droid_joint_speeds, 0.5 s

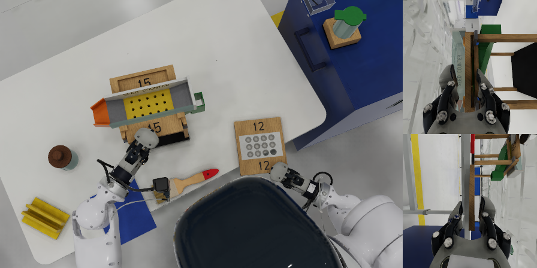R joints -109 -82 104 -65 -156 53 -59, 212 -243 4, 86 51 0, 0 0 100, 37. L joints 67 -67 -66 -88 155 4 44, 449 21 226, 41 -91 0, 0 0 -100, 39. Camera 195 26 1299, 17 -11 -98, -52 -85 0

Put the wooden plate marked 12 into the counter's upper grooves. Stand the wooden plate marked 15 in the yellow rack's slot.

[0.04, -0.07, 0.09, 0.00, -0.06, -0.04, -0.06, 0.69, -0.05, 0.00, 0.06, 0.03, -0.02, 0.01, -0.04, 0.65]
